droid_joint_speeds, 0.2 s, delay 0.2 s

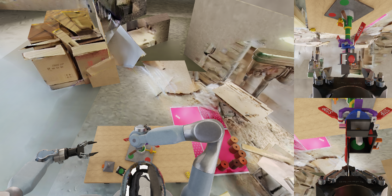R joints -105 -77 90 114 -6 -20 -69, 509 -20 759, 70 -15 -70, 19 98 -2, 4. L joints 40 10 20 -92 95 31 -70, 375 317 700, 32 -92 -23, 94 33 3, 74. Camera -59 1 1676, 68 -3 -74, -1 -100 2

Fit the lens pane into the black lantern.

[-0.05, -0.03, -0.03, 0.01, -0.03, -0.06, 0.02, 1.00, 0.00, 0.00, 0.00, 0.00, 0.00, 0.00, 0.00, 0.29]
